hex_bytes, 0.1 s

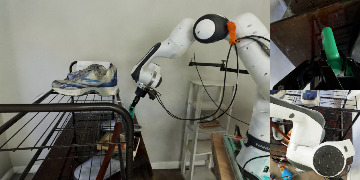R -2 408 979, -41 91 8, -19 0 -98, 26. Camera 512, 1 27 96, 100 -5 0

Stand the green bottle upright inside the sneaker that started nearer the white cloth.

7E48067C97FD7F87F6FFD
